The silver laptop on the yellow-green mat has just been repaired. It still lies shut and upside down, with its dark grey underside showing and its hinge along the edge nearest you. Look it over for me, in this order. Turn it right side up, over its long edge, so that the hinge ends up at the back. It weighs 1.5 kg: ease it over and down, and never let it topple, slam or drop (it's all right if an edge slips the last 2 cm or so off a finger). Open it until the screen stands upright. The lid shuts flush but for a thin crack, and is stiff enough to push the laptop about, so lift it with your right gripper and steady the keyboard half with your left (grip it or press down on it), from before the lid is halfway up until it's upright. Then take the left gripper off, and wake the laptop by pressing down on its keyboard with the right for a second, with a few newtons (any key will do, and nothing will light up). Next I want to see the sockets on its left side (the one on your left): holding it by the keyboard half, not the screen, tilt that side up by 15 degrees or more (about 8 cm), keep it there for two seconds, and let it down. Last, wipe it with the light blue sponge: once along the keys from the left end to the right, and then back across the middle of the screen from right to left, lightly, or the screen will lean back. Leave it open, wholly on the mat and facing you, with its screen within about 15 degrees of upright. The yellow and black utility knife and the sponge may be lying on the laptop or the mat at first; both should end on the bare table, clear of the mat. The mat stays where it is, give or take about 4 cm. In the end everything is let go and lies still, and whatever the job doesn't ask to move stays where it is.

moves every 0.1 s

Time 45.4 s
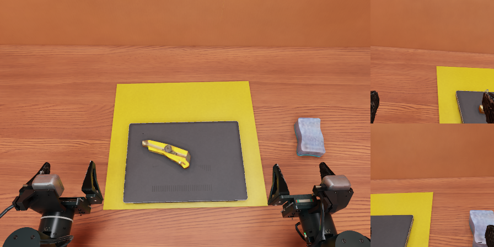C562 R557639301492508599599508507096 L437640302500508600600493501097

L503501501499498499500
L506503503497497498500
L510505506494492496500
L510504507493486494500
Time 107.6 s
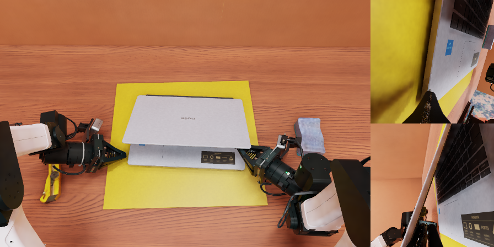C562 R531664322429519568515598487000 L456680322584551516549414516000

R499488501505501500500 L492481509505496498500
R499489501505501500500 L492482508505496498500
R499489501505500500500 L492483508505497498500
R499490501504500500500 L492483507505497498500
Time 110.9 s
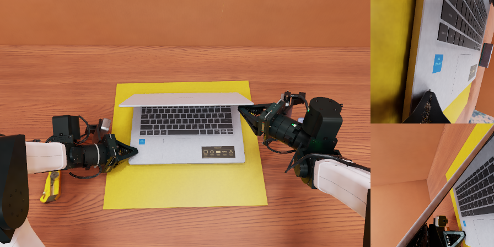C562 R531645341426524563515597481000 L464682326581551530548414517000

R505494542499506498500 L494545480487498513500
R504501542497506498500 L494545479486498513500
R503506542496506499500 L494545479486498513500
R503512541495506498500 L494545480487498513500
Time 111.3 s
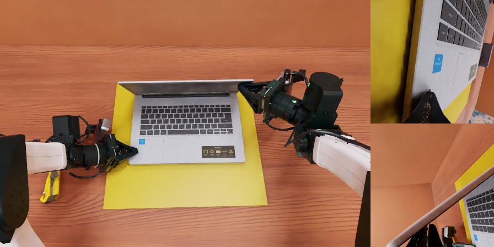C562 R530638353426522563516597484000 L464682326581551530548414517000

R504517531494506498500 L494545480487498513500
R505521528493507498500 L494545479487498513500
R506523527493507498500 L494545479486498513500
R506524528493507498500 L494545479486498513500
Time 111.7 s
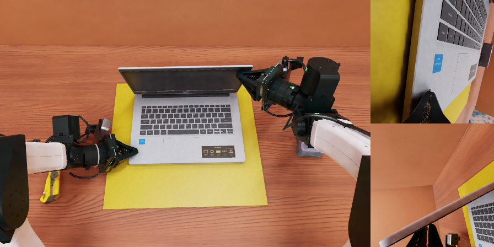C562 R530637359425522563516597484000 L464681326581551530548414517000

R507526522493507498500 L494545480487498513500
R507527520492507498500 L494545480487498513500
R507529519492507498500 L494545479487498513500
R507529519492507498500 L494545479486498513500
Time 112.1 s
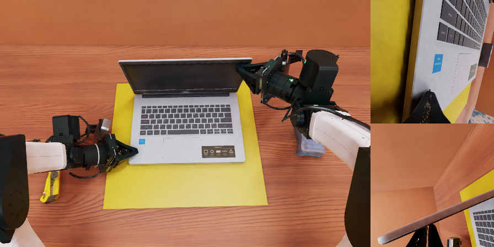C562 R530636363425522563516597484000 L464681326581551530548414517000

R508530519492507498500 L494545479486498513500
R508531517492507498500 L494545480487498513500
R508531516492507498500 L494545480487498513500
R508532516492507498500 L494545479487498513500
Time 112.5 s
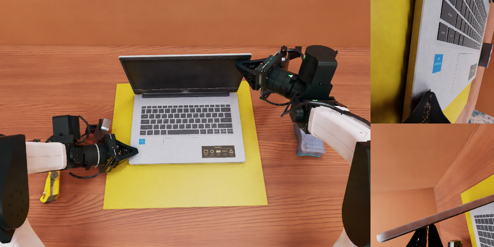C562 R530636366425522562516598484000 L464681326581551530547414517000

R508532515492508498500 L494545479486498513500
R508532513491508498500 L494545479486498513500
R509533511491508498500 L494545480487498513500
R509532511491508498500 L494545480487498513500
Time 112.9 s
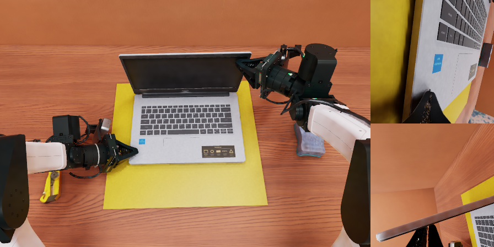C562 R530635366425522562516598484000 L464681326581550530547414517000

R509532511492508498500 L494545479487498513500
R509532510492508498500 L494545479486498513500
R508529509492507498500 L494545479486498513500
R507519506495506499500 L494545480487498513500
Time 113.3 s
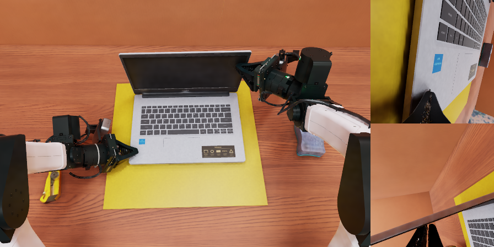C562 R531642368428526564516596478000 L464681326581550530547414517000

R505509504497504500500 L494545480487498513500
R503503502 L494545479487498513500
R503503501 L494545479486498513500
R502503501 L494545479486498513500
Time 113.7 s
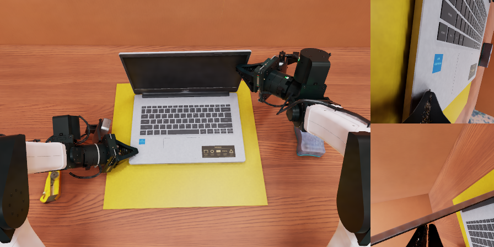C562 R531643369429527564515596476000 L464681326581550530547414517000

R502502501 L494545479487498513500
R502502500 L494545480487498513500
R502502500 L494545479487498513500
R502502500 L494545479486498513500
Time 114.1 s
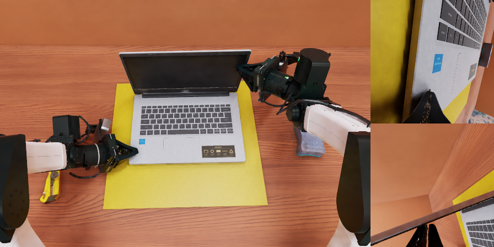C562 R531643369429527565515596476000 L464681326581550530547414517000

R501502500 L494545479486498513500
R500502499 L494545480487498513500
R500502499 L494545480487498513500
L494545479487498513500
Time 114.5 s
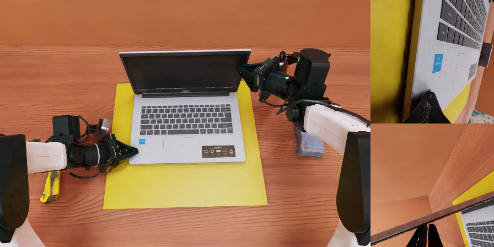C562 R532643369430528565515596476000 L464681326581550530547414517000

L494545479486498513500
R499501498 L494545479486498513500
R499501498 L494545480487498513500
R499500498 L494545480487498513500
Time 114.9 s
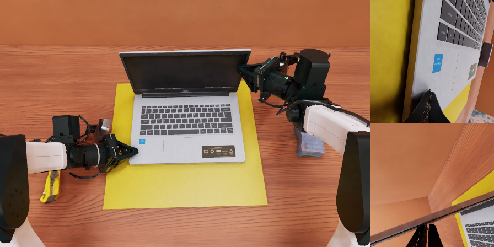C562 R532644369430528566516596476000 L464681326581550530547414517000

R498499498 L493545480487498513500
R498499498 L494545479487498513500
R498499499 L494545479487498513500
R498498500 L494545479486498513500
R498497503 L494545479486498513500
R498495506 L493545480487498513500
R498492510 L493545480487498513500
